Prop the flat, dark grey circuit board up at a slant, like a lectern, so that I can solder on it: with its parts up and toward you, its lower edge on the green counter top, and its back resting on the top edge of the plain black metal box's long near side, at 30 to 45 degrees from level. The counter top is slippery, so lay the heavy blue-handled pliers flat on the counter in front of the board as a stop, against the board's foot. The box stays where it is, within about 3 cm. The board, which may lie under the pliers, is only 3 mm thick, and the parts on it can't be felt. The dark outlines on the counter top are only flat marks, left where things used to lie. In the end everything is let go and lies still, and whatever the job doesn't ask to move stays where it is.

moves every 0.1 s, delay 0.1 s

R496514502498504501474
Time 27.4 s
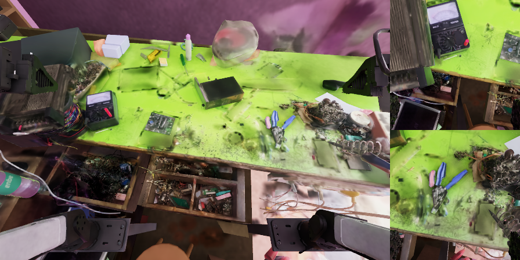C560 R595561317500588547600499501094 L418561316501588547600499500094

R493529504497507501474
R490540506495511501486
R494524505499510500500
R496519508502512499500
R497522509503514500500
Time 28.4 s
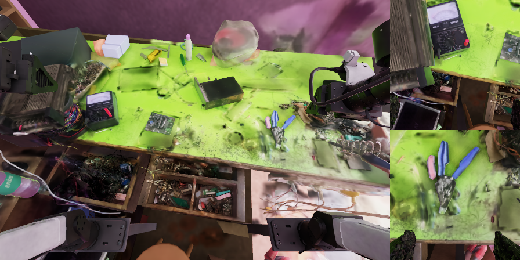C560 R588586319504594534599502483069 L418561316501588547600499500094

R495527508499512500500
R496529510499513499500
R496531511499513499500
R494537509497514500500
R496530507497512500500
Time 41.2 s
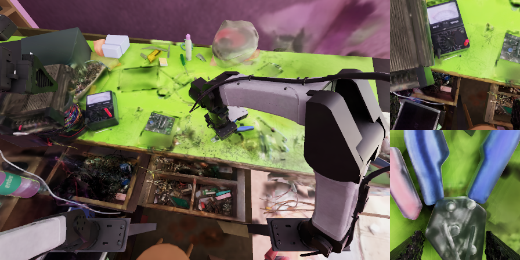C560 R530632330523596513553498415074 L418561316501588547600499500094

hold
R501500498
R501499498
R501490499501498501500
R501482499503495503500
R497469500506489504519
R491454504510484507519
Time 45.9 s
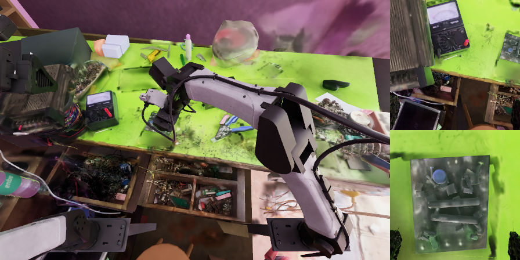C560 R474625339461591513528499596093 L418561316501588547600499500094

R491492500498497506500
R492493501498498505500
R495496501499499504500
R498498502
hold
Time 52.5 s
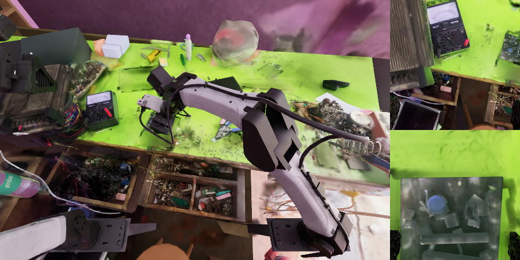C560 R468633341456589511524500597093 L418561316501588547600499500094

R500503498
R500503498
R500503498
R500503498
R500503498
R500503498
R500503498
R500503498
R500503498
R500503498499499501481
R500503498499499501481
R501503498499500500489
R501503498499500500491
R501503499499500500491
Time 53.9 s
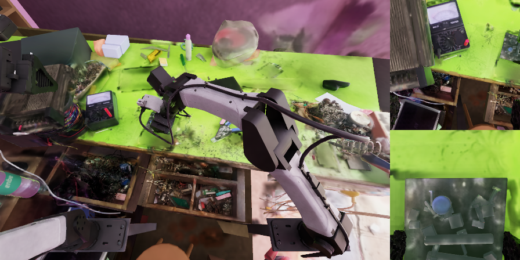C560 R468633341456589511523500597084 L418561316501588547600499500094

R501503499499500500491
R503493500500502502490
R506482500501504503490
R513469503504510506490
R521457506506514509490
R525452511510519512490
R523447519514523517490
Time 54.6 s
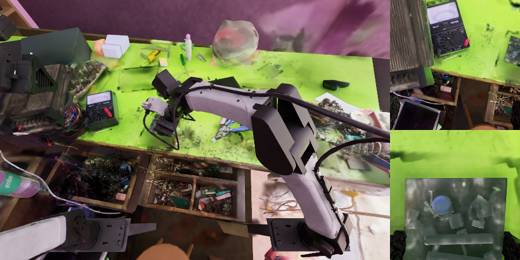C560 R475633336456589513530500596084 L418561316501588547600499500094

R520442528517526521490
R518438535521527523490
R506438538520521522490
R498439539517515519490
R501436541519516521490
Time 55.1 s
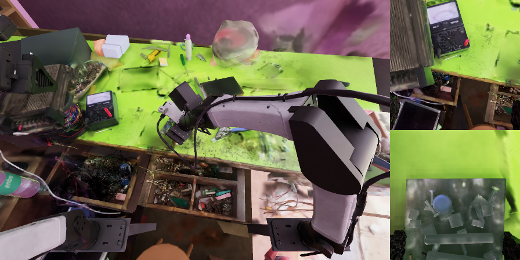C560 R485632334456585528548496587084 L418561316501588547600499500094

R500437539518514520490
R498437536517512518490
R503434538519516520490
R501434536519514519490
R500435534517512518490
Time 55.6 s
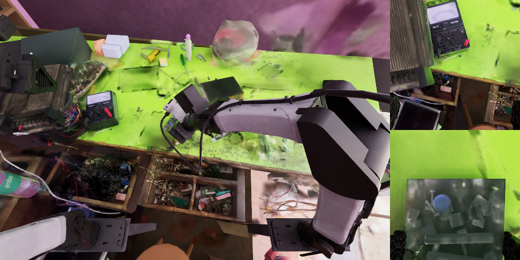C560 R489631336455581538558493581084 L418561316501588547600499500094

R494436534516509517490
R492436533515507516490
R502432534518513520490
R502432534518512520490
R509431533520516522490
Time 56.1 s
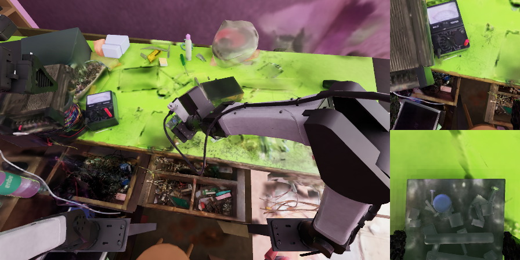C560 R493630338457578545564491576084 L418561316501588547600499500094

R499433530519512521490
R505432529521515522490
R499433528519512521490
R506430529521516523490
R501431529519513522490
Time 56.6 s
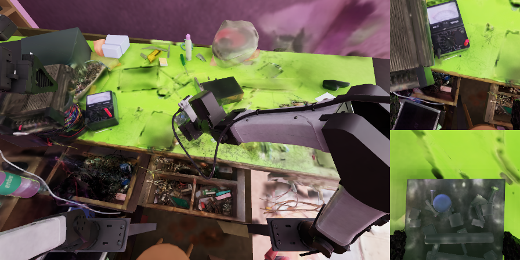C560 R499627340459571557574489567084 L418561316501588547600499500094

R508430529521516523490
R502432528520513521490
R509431528522516523490
R503432527520513522490
R510431528522516524490
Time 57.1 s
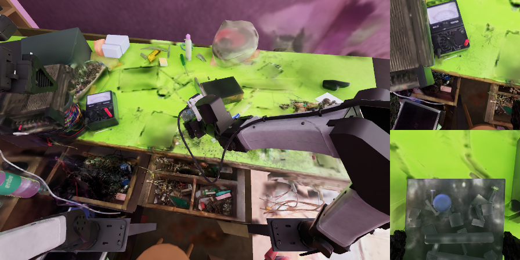C560 R505625342463563569583489555084 L418561316501588547600499500094

R504432527520513522490
R511432527522516523490
R515432529524519525490
R521434529527522527490
R528439533524518525490
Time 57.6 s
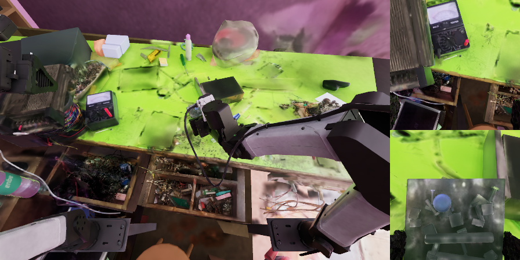C560 R512623345471552580592491539084 L418561316501588547600499500094

R532445536521513522490
R534453537518509519490
R522455530516505517490
R510460524515500515490
R503465521514497513490
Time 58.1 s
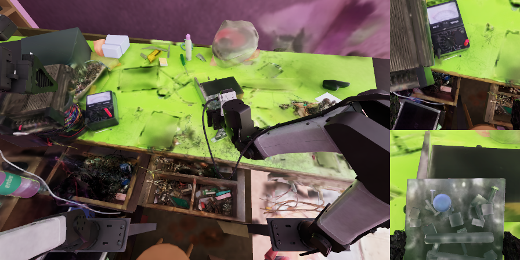C560 R527621352480543588597495524084 L418561316501588547600499500094

R502470520513497512490
R504472520512497511490
R502471518512497510490
R501473515512497508490
R500474514511497507490
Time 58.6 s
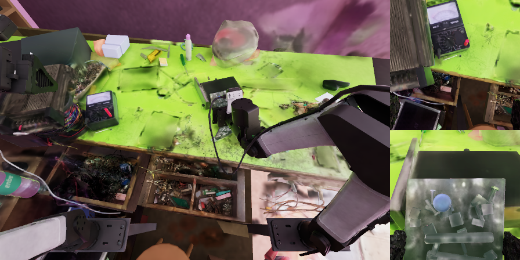C560 R532623356478540589597500524084 L418561316501588547600499500094

R499473514511497507490
R501475514510497506490
R502477514510498506490
R501477513509498505490
R499477511509498505490
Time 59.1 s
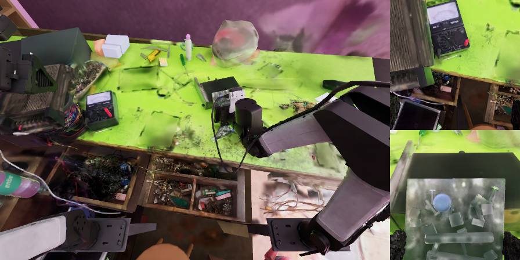C560 R533623358477537590597502524084 L418561316501588547600499500094

R498477510508498504490
R498477509508498504490
R498478509508498504490
R498478509508498504490
R497478509508498504490
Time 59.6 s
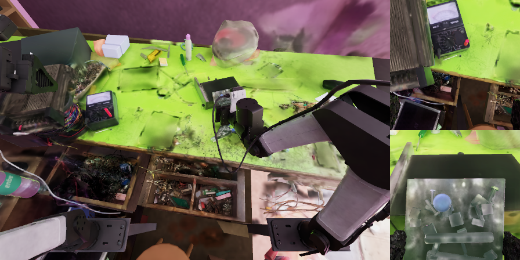C560 R534622358476536590597502525083 L418561316501588547600499500094

R496480507507498504490
R495482505506499504490
R495485504505499503490
R497488504504500502490
R497491503503500502490
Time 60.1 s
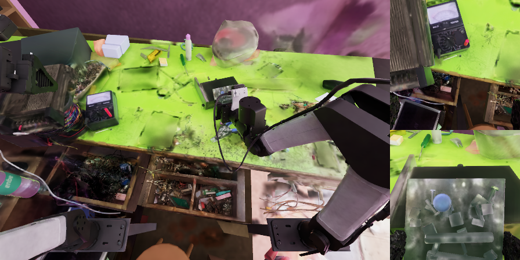C560 R533619359474532591596503526083 L418561316501588547600499500094

R498493502
R498495502
R498496501
R499497501
R499497501
R499498501
R499498501
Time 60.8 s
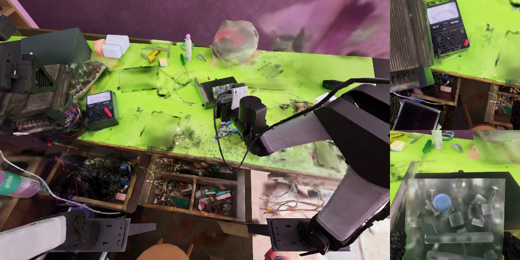C560 R533618360474530592596503526083 L418561316501588547600499500094

hold
hold
hold
R504504499502499500490
R506507498505499500490
R507510496506498501490
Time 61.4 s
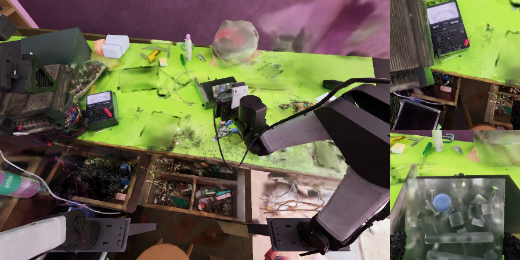C560 R532616361473526593596504527083 L418561316501588547600499500094

R508518495503499499490
R508520494
R506515495
R505516495
R505521494498499497490
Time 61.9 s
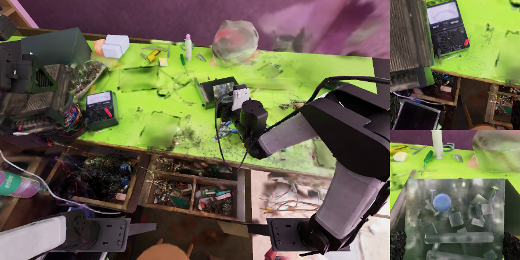C560 R533617361472521594596505527083 L418561316501588547600499500094

R506523494497499497490
R506520494496499497490
R506516494497499497490
R506515494497500497490
R506515494497500497490
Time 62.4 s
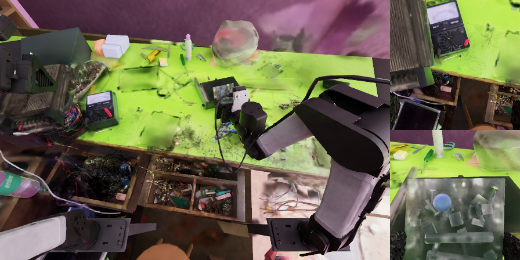C560 R533619361472521594596504528083 L418561316501588547600499500094

R506516494497500497490
R505514495497500497490
R503510497498500498490
R501504499
hold
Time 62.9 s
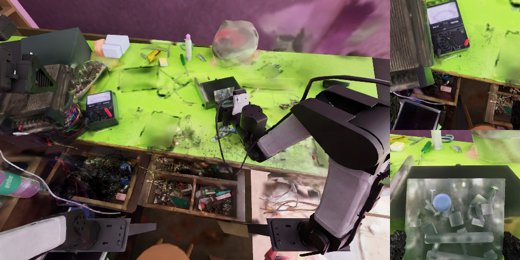C560 R534623360473524593596503528083 L418561316501588547600499500094

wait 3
R501502498499500500490
R502503496498500499490
R502503495
R502501495497500499490
R503501494496500498490
R503502492495500498490
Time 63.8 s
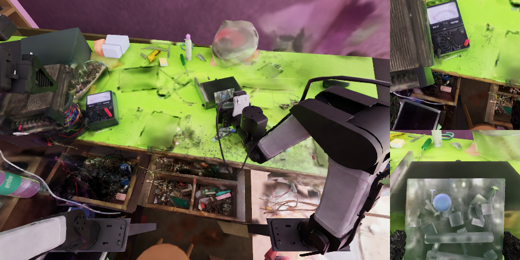C560 R535624359473525593596502528083 L418561316501588547600499500094

R503502492495500498490
R502502494495500498490
R501502496496500498514
R501502496496500498511
R501501496496500499509
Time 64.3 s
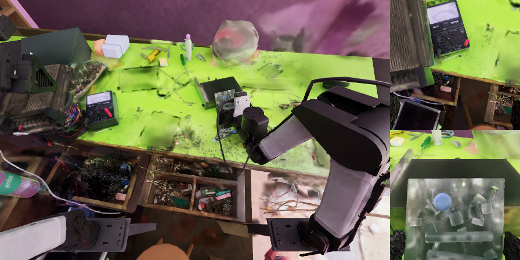C560 R536625357473527592596502528093 L418561316501588547600499500094

R500498498497500499500
R499496499
R499496500
R501493495
R502490491
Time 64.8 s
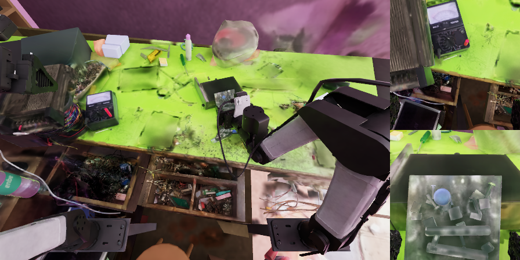C560 R536625356473530592596501528093 L418561316501588547600499500094

R504482484497500500500
R505478481495500499500
R508475474489501497500
R510476469483501495500
R512482463478501492500
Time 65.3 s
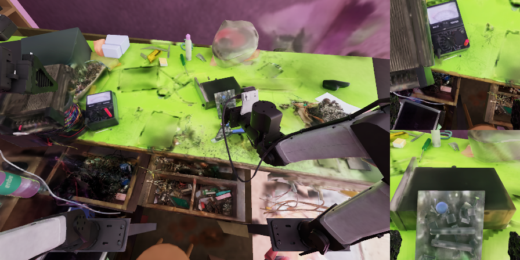C560 R539610350474533591596501528093 L418561316501588547600499500094

R513490459473501491500
R509506471477501492500
R505514482482501494500
R502522490487501495500
R499516495492501497500
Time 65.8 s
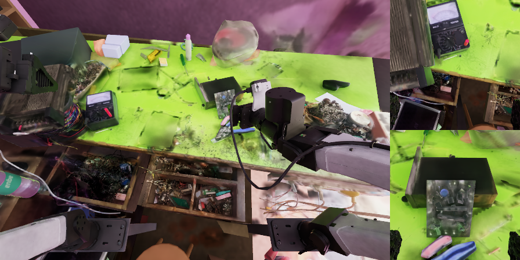C560 R543606339477552582596499527093 L418561316501588547600499500094

R497506500497501500500
R495501503
R496499504
R496499504
R498500503
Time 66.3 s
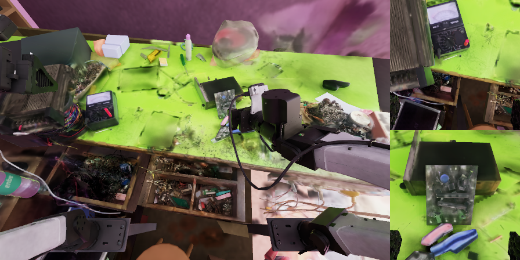C560 R542607339477555581596500527093 L418561316501588547600499500094

hold
hold
hold
R500498501
R500498501
R500498501
R500498501
R500498501
R500498501
R500498501
R500498501
R500498501
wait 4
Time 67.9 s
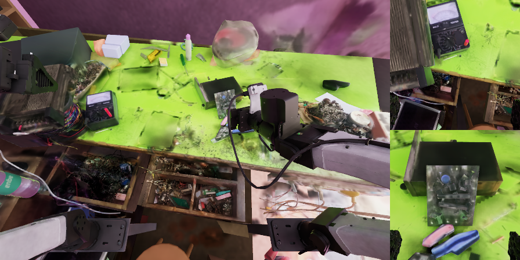C560 R542607339477555580596500527093 L418561316501588547600499500094

hold
hold
hold
hold
